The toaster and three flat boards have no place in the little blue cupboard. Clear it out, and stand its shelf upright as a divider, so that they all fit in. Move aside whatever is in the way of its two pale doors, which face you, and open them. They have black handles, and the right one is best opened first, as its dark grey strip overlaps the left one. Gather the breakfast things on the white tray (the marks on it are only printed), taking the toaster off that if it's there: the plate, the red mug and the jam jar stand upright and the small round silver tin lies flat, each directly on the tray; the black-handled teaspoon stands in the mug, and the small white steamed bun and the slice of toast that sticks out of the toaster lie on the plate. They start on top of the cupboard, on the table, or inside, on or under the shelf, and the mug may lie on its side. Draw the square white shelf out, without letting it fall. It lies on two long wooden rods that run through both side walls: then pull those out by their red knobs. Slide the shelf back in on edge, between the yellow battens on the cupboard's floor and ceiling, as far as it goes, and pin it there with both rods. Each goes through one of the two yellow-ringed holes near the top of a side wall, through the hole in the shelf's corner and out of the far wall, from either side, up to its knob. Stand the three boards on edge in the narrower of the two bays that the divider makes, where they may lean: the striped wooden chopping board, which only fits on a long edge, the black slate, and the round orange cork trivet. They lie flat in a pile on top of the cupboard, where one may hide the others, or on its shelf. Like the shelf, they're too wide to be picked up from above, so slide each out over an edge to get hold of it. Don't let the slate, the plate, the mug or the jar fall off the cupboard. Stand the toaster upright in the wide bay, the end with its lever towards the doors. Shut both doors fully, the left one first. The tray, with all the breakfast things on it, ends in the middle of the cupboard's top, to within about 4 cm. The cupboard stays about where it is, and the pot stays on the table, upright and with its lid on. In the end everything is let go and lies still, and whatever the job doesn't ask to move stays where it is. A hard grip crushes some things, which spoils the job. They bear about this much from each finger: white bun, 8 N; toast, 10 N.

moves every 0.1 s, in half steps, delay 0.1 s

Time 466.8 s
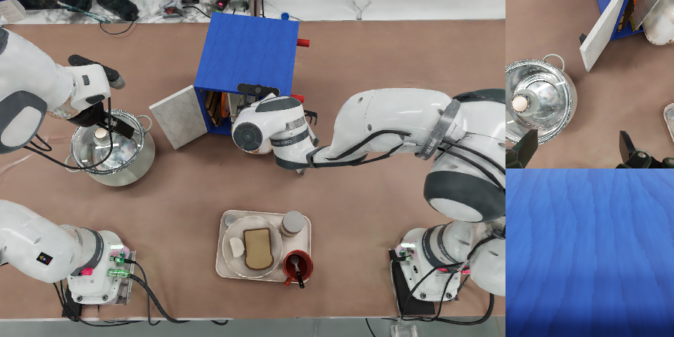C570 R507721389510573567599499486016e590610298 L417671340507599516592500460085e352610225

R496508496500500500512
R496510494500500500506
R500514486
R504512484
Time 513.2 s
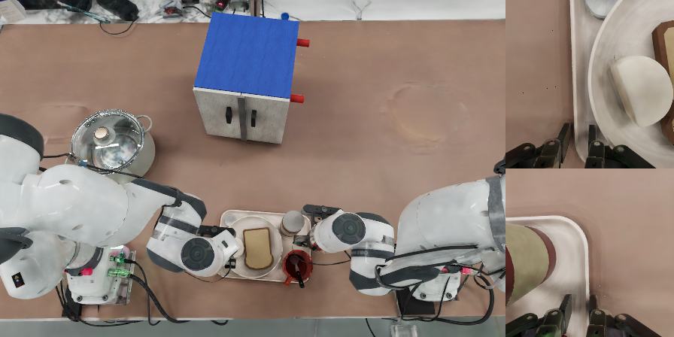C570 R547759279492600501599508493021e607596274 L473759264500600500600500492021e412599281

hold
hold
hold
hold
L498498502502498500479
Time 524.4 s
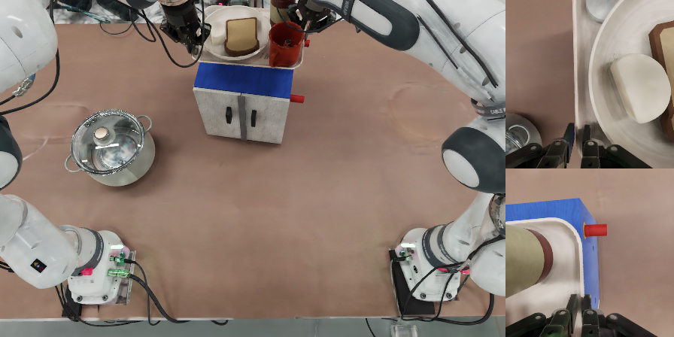C570 R537667411490599503598510483008e603604304 L460671401502600502599498486011e393597299

R476562508496494496492 L490556516492500506490
R476564508498494496492 L490558516494500504490
R476560508498494498492 L490556516494500504490
R476556506498494498492 L490550516494500504490
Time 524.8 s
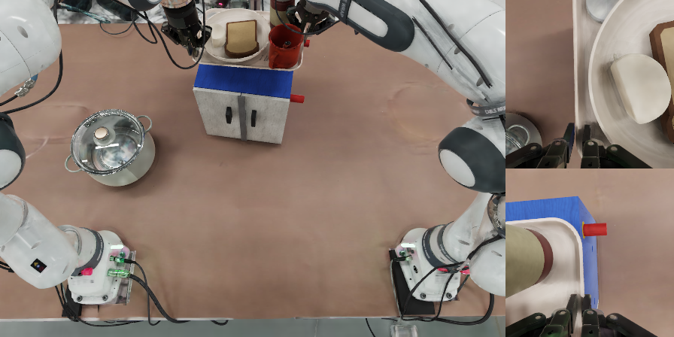C570 R537669411491600503598509483008e603605305 L460673401502600501599499486011e394597300

R476552506498494498492 L490546514494500504490
R478550506498494498492 L492544514494500504490
R478548506498494498492 L492544514494500504490
R478548506498494498492 L492544514494500504490
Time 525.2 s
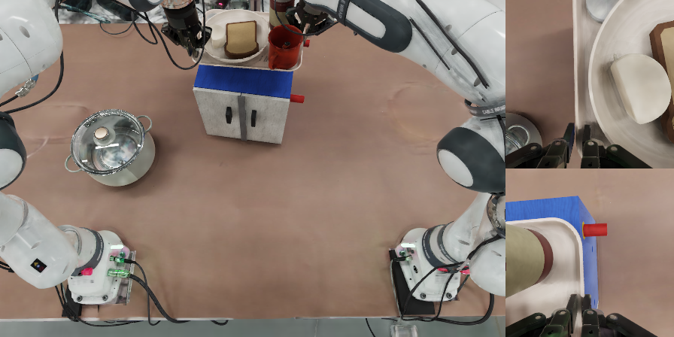C570 R536670411491600502598509483008e602605305 L460674402501600500599499486011e394597301

R478544504498494498492 L494540514
R482532502 L498528510
R488512500 L502512508
R492496498 L508496506
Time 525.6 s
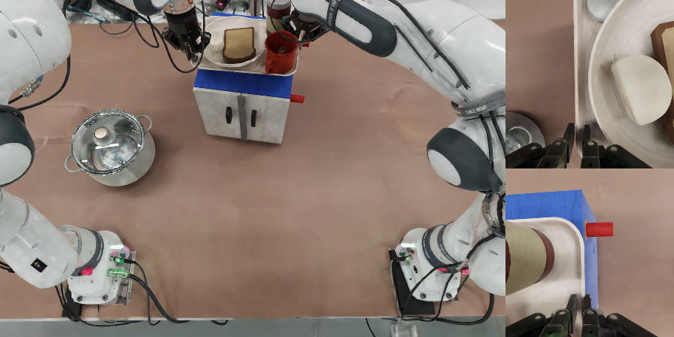C570 R534678412493600501599507485009e599607306 L458681403498600497599501486011e396599303

R496484498 L510486504
R496484496 L510486502
R494488492 L510490500
R494492488 L508496496
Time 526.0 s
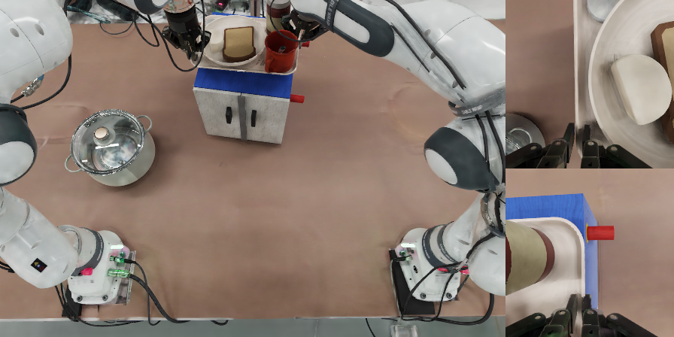C570 R535677413492600502599508486009e599608307 L458679404499600498599501486011e396599303

R494496488 L508498494
R494496488 L508498494
R492496488 L508498494
R492506488 L508504490502502498490
R492516488 L510510486
R492524488 L510518486
R492532488 L510526486
R492534488 L510528486
R492534490 L510526488
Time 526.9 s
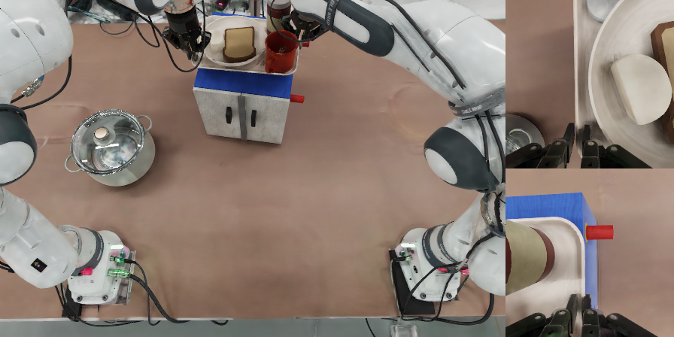C570 R535678413493600501599507486009e599608307 L458681403499600498599501486011e396599303

R492530492 L510522490
R492526492 L510520490
R492526494 L510520490
R492528492 L510522490
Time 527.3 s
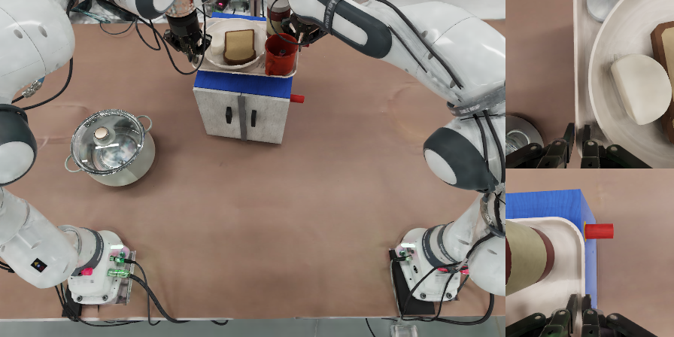C570 R535680413493600501599507486009e599608307 L458682403499600498599501486011e396599303

R492530492 L510524490
R492532492 L510526490
R490532490 L508528490
R490532490 L508530490
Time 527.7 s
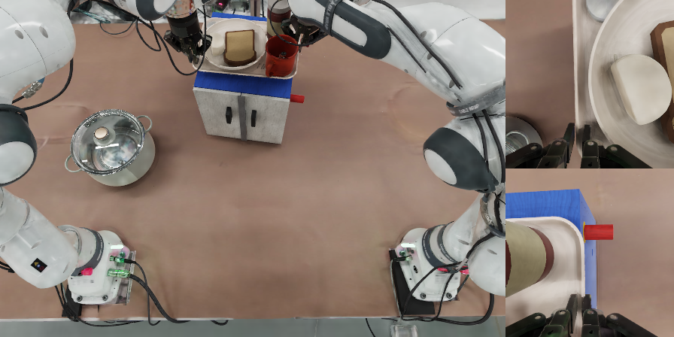C570 R535681413493600502599507486009e599608307 L458683403499600499599501486010e396599303

R490532490 L508530490
R490532490 L508532490
R490528490 L508528490
R490526490 L508526490
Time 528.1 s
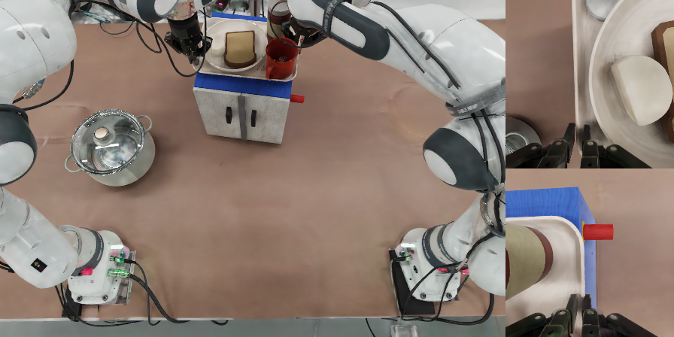C570 R535683413493600501599507486009e599608307 L458684403499600499599500486010e396599303

R490522490 L508522490
R490520490 L508522490
R490518490 L508520490
R490518490 L508518490
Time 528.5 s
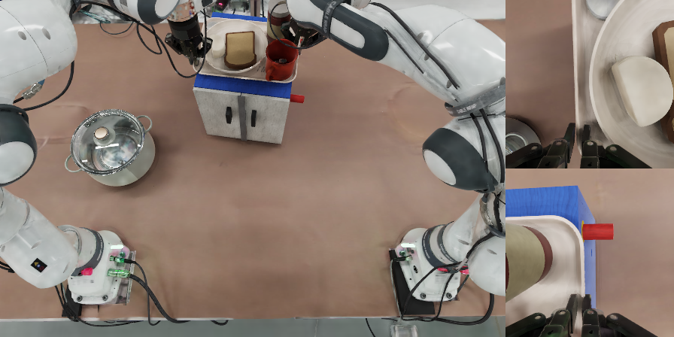C570 R535683413493600501599507486009e599608307 L458685403499600499599500486010e396599303

R490516490 L508516490
R488514490 L508516490
R490514490 L508518490
R490512490 L508518490
R492510492 L506514492
R496508492 L502512494
R498506494 L500510496
R502504494 L498508498
R504502494 L498508498
R506502494 L498510498
R506502494 L498510498502500498514
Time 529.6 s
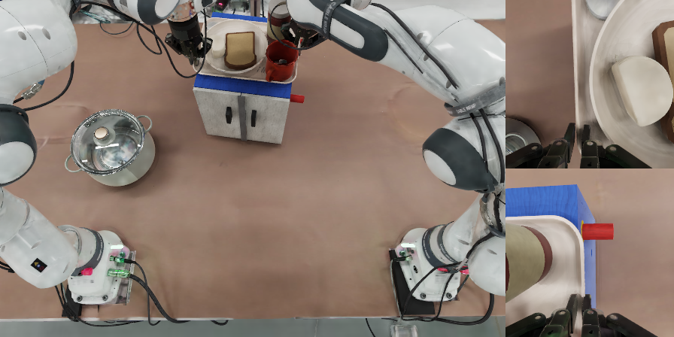C570 R535684413493600501599507486009e599608307 L458685403499600499599500485009e396599303

R506502494 L498508498502500498509
R506502494 L498510498502500498509
R506502494 L496510494
R508502492 L490510492
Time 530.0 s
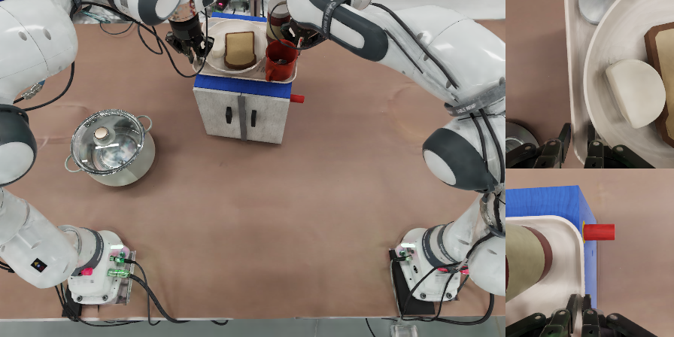C570 R535684413492600502599508487008e599608307 L459685404500600500599500484018e396599303

R508502492 L490510492
R508500492 L492508492
R508500494 L492502492
R508500494 L492502494
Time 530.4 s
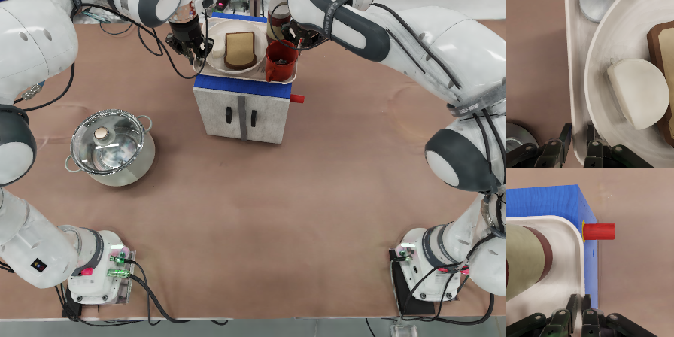C570 R535684413491600502599509486008e599607306 L459686404501600500599499484018e396599303

R506502496 L492502494
R506502498 L492502496
R506502500 L492502496
R506502500500502498514 L494490498
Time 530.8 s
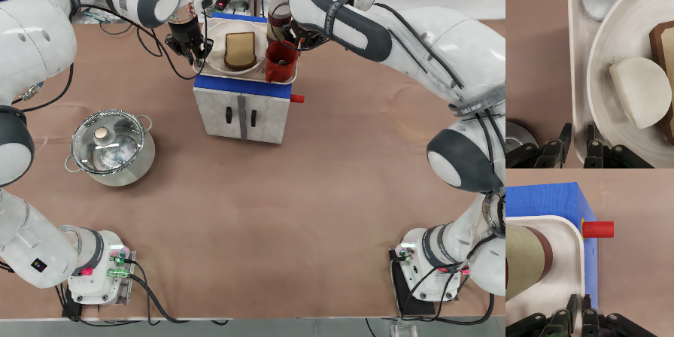C570 R535684412491600502599509486008e600607306 L459686403501600500599499485018e395598303

R506502500500502498510 L494480498
R506490500500500498510 L496468500
R504480500 L496456500
R502474500 L484442504
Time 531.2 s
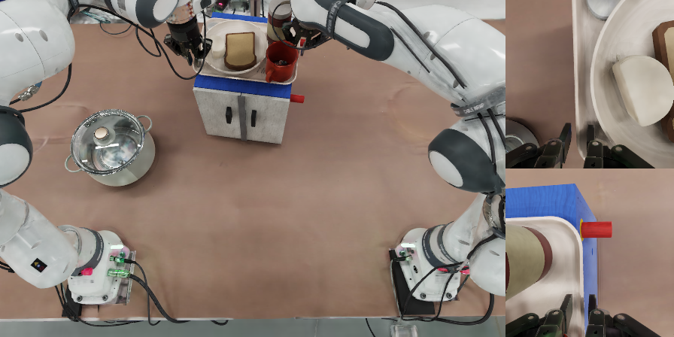C570 R536682412490600501599510486018e600606305 L458685403501600500599499485018e395598302

R502472504 L472430508
R514464504 L460426512
R526456506 L452426513
R536456506502500494500 L436430511
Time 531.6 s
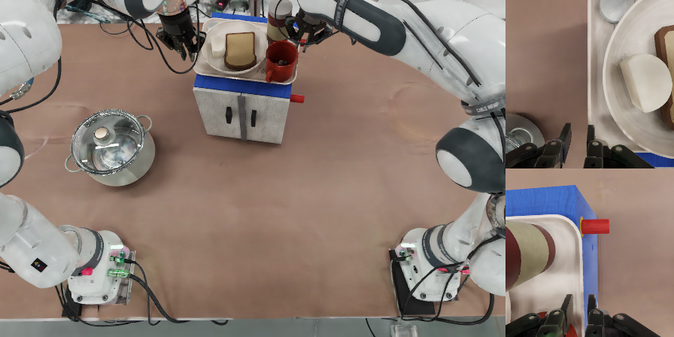C570 R538676410489599500598511486018e603604305 L453677403501600500599499488018e392596300

R542456504502500494500 L426436509
R536468504504500492500 L432446507
R546470497504498492500 L426450505500506502500
R558472489504498492500 L420454499500506502500
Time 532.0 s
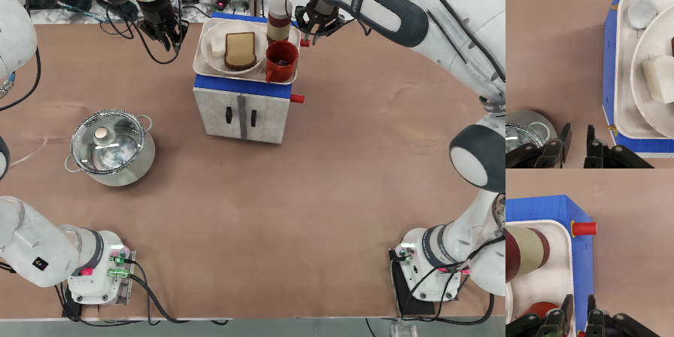C570 R544668410489599500598511485018e607602303 L443670404502600500599498488018e388595297

R560478485502498494500 L426462497500506502500
R570478479 L420460495500506502500
R572480475 L420460493500506504500
R568482475 L424462493500506504500
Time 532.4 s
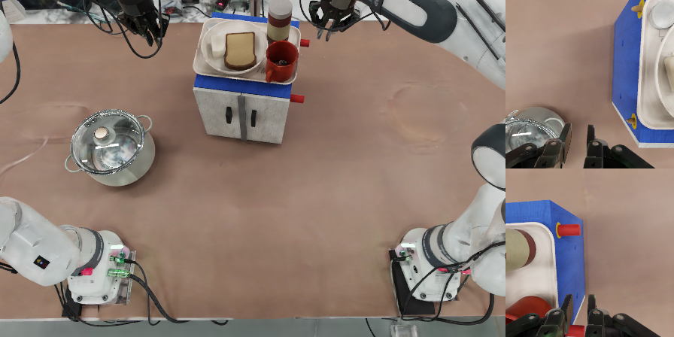C570 R554664408490599500598510484018e614598300 L432665403502600499599498488018e384593294

R546488481 L444470495500506504500
R536490482504498496500 L466478500502506504500
R530492488504498494500 L482486502502506504500
R528494492506498494500 L490490502502506506500
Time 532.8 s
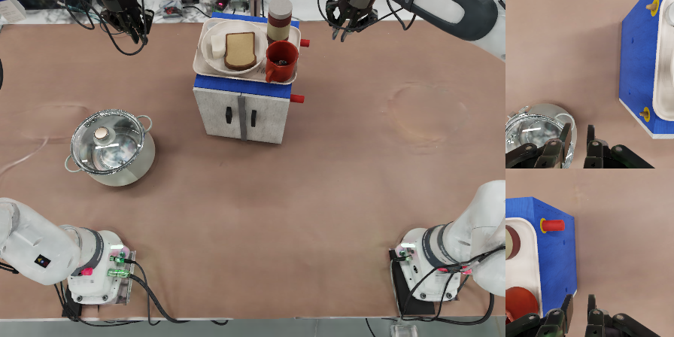C570 R561661404489599499598511485018e621595297 L426663402503600499599497488018e382593291

R524492496506500494500 L492490504502506506500
R522492498506500494500 L492488506502506506500
R518492502506502496500 L494488506502506506500
R516492502506502496500 L496488504
